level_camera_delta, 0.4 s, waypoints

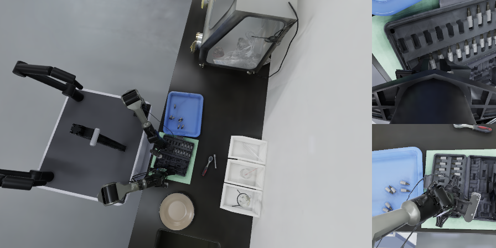R -127 1307 40, 10 94 34, 99 -5 -15, 0. L -116 1296 178, 28 95 -14, 81 -31 -50, 17. Camera 1337, 1 97 26, 100 -1 0

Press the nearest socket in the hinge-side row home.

R497511499499500503500 L500508501503500501501
